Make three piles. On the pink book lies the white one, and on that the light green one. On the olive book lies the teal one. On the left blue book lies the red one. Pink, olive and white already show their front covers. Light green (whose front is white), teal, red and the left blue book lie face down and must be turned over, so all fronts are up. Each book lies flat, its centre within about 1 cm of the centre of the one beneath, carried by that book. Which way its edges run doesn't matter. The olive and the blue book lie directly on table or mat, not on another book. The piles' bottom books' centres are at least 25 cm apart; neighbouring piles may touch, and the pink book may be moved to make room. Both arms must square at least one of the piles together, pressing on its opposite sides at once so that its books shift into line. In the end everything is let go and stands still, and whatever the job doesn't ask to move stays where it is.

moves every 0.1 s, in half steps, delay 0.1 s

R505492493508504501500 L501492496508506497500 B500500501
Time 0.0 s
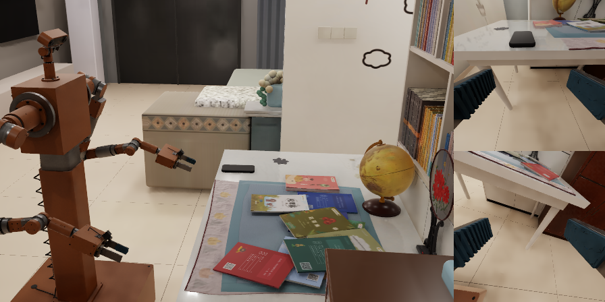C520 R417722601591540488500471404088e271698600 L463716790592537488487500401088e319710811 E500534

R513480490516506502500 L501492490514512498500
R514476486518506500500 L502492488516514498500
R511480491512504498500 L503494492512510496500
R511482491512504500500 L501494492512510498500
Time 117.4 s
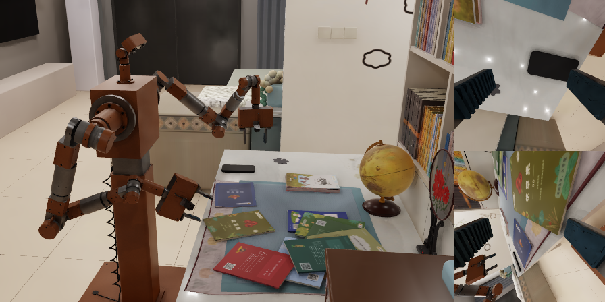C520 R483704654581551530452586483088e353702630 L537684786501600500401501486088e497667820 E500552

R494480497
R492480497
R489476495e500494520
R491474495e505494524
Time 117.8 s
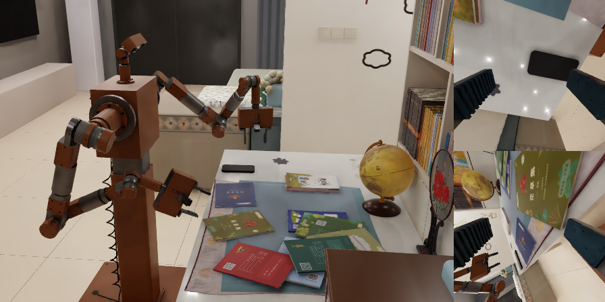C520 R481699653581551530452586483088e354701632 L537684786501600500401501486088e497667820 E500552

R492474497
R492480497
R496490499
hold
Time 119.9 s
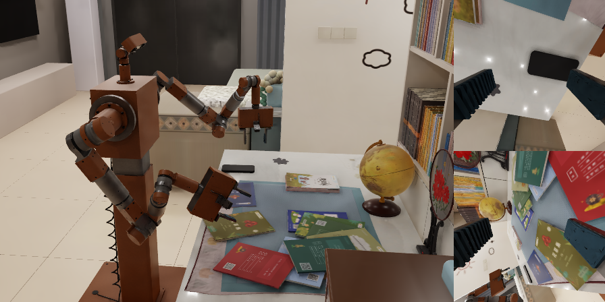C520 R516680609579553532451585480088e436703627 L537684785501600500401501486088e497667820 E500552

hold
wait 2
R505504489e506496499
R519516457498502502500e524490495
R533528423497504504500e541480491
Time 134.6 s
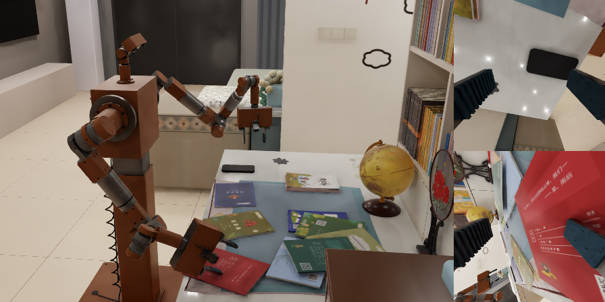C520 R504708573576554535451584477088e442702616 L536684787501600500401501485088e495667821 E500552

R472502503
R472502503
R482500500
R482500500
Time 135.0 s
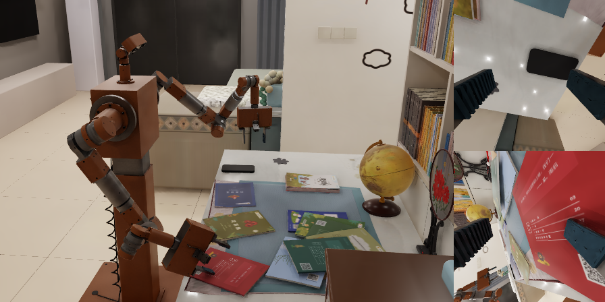C520 R499708574576554536451584477088e439703617 L536684787501600500401501485088e495667821 E500552

R476500503
R474502503
R472502503
R482500502
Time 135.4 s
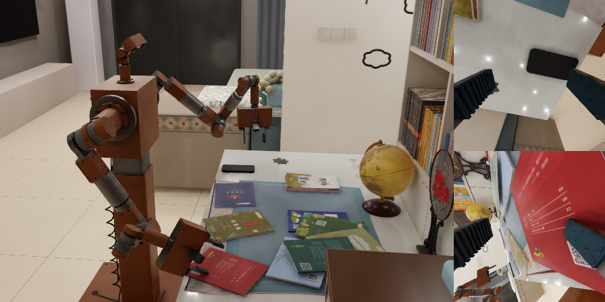C520 R493708575576554536451584477088e437704617 L536684787501600500401501485088e495667821 E500552

R482500500
R476500501
R474500503
R472500503
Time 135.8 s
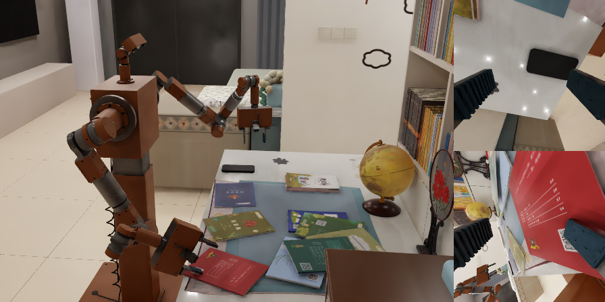C520 R489708576576554536451584477088e435705617 L536684787501600500401501485088e495667821 E500552

R482500500
R490488499502502498500
R492476501
R496476500
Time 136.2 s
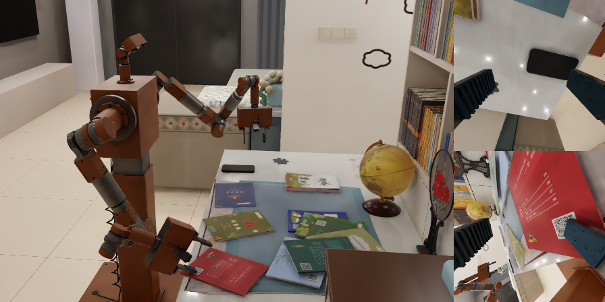C520 R485707576576554536451584478088e433706617 L536684787501600500401501485088e495667821 E500552

R486486502499506494500
R476496503501510492500
R472502503503510494500
R474500503503508492500
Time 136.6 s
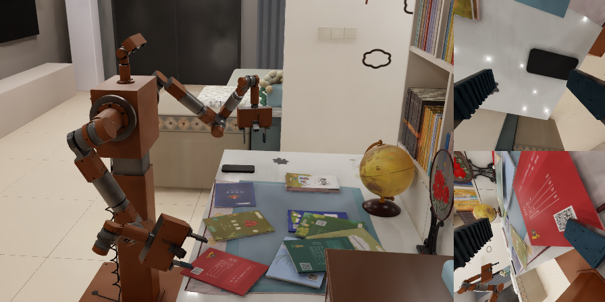C520 R481704576580550532454587480088e433706618 L536684787501600500401501485088e495667821 E500552

R474500505503508492500
R474500503501510494500
R474500503501510494500
R474500505503508492500
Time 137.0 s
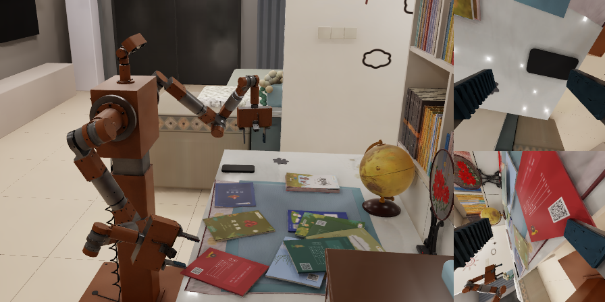C520 R475704577585545528458589484088e430707623 L536684787501600500401501485088e495667821 E500552

R474502505503508492500
R472502505503510492500
R472500503501510492500
R474502503501508494500
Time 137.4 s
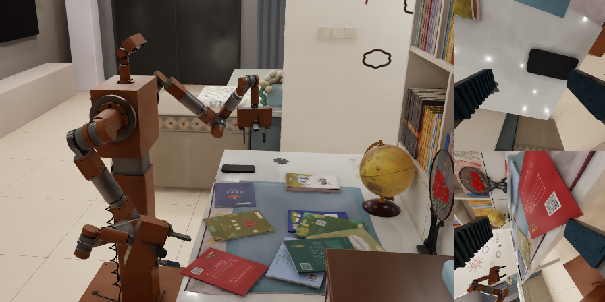C520 R470704578590538522464592489088e427707628 L536684787501600500401501485088e495667821 E500552

R484502504502504496500
R484500504502506496494
R476500503503508494494
R472502503503508492500
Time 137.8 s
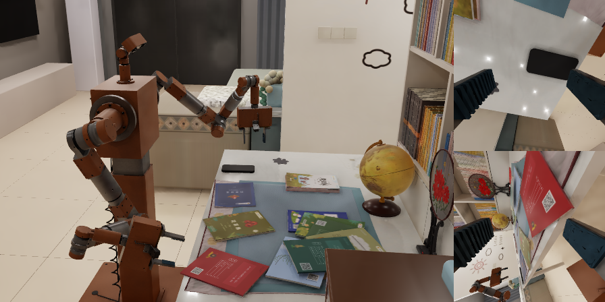C520 R465704579592534518467594491084e424706632 L536684787501600500401501485088e495667821 E500552

R474500503501508492500
R476502505503508494500
R480502504503508494500
R482500502502506496500
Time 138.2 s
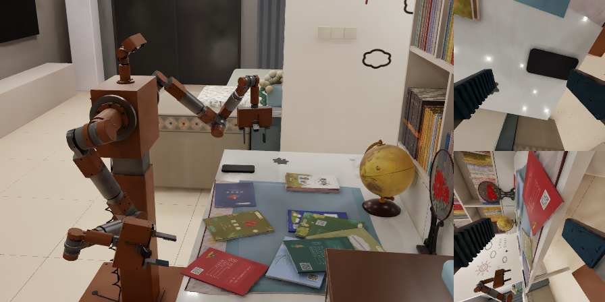C520 R460704579595528513472596494083e422706636 L536684787501600500401501485088e495667821 E500552

R484500504502504496500
R484500502502506496500
R486500502502506496500
R488500503502504496500
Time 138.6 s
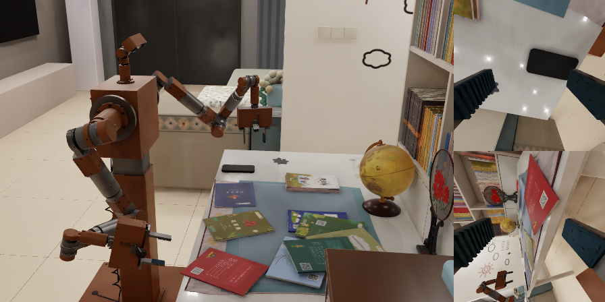C520 R456704580596525509476597496083e420706639 L536684787501600500401501485088e495667821 E500552

R488500503502504496500
R490500501
R492502501500502498500e508498499
R492500501500502496500e510498499
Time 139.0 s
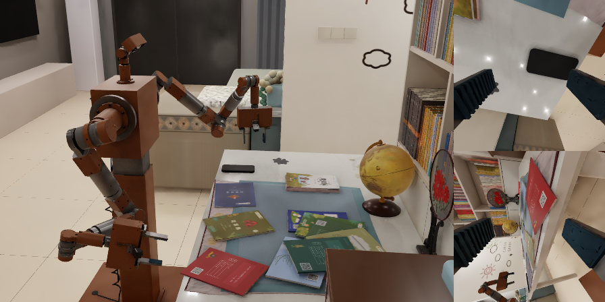C520 R454704580597522507478597497083e419705641 L536684787501600500401501485088e495667821 E500552

R492498499502504498500
R492500501
R494500501500502498500
R494500501500502496500
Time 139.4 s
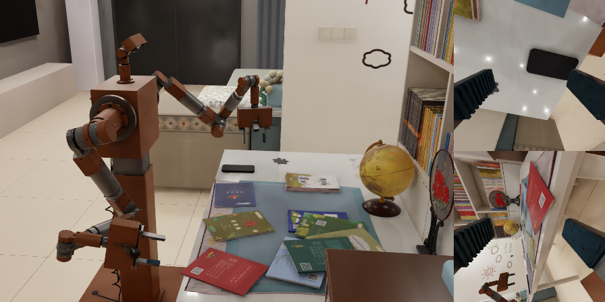C520 R452704580598521505480598498083e420705641 L536684787501600500401501485088e495667821 E500552

R494500501
R494500501502502498500e512498497
R492500501e514498496
R494500501502504498500
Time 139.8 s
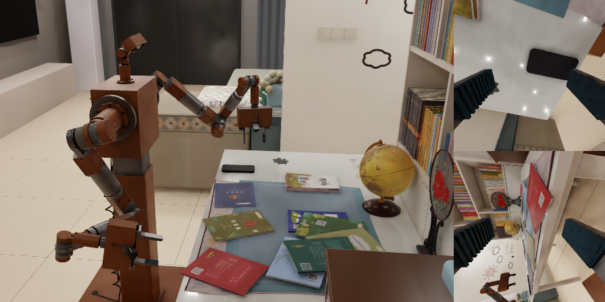C520 R451704581598519504481598499083e420705641 L536684787501600500401501485088e495667821 E500552

R494500501
R494498501500502498500
R496498500
hold
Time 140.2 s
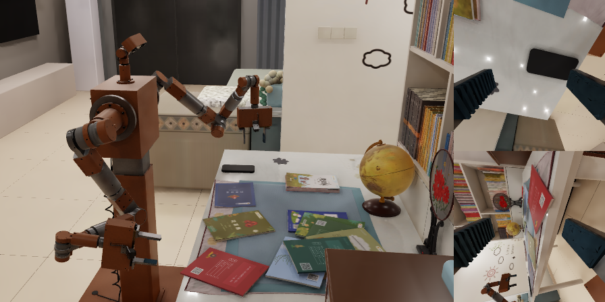C520 R449704581598517502483598499083e421705641 L536684787501600500401501485088e495667821 E500552

Re511500493
Re511500493
hold
hold
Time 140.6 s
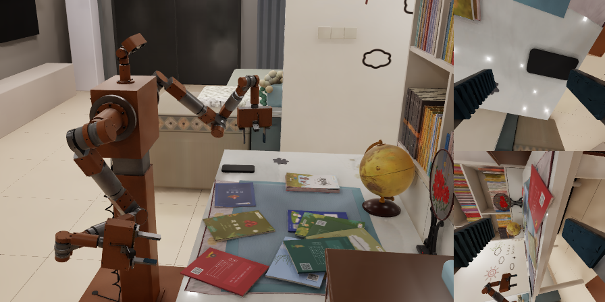C520 R449704581599517502483599500083e422705641 L536684787501600500401501485088e495667821 E500552

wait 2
R508492499500498500505
R514482498500498502505
R516478496498498504500
R518478496498496504500
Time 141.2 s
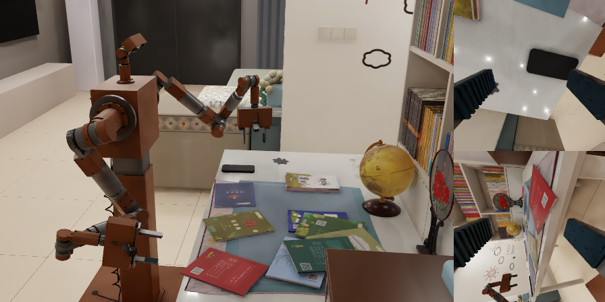C520 R451702581598518502482598500088e423705640 L536684787501600500401501485088e495667821 E500552

R518480498
R522490497498496504500
R526498495499494506500e522498479
R526498495498494504500e524498481
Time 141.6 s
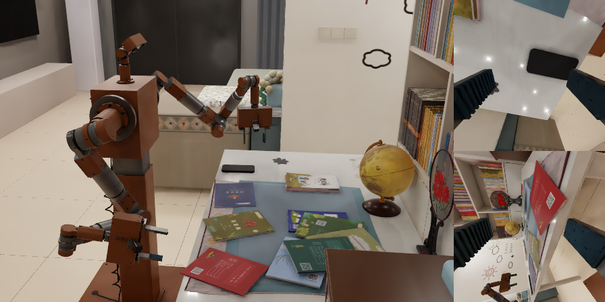C520 R455699580597522505478598498088e426705637 L536684787501600500401501485088e495667821 E500552

R528498495498494504500
R528500497499494506500
R526498497498494504500
R526498497498494504500
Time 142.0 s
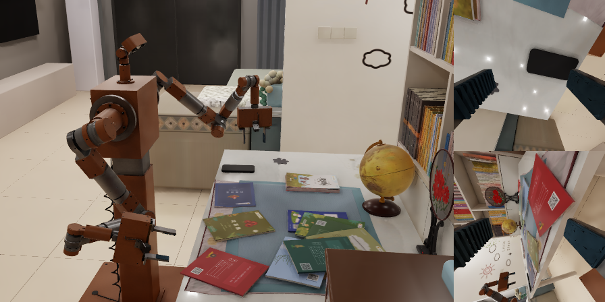C520 R461699579596526510475597497088e430704634 L536684787501600500401501485088e495667821 E500552

R526498495498494504500
R528498495498494504500
R528500497496494504500
R528500497496494504500
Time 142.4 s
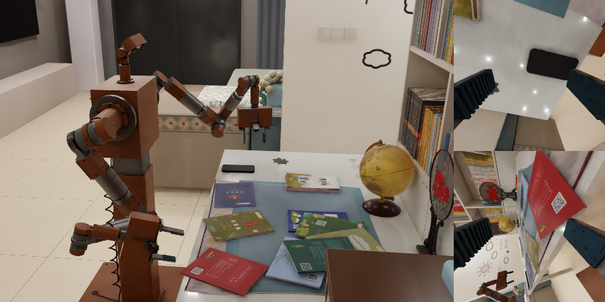C520 R467699579595529514471596495088e433704631 L536684787501600500401501485088e495667821 E500552

R526498497499494506500
R526498497499494506500
R528500495498496504500
R528498497498494504500
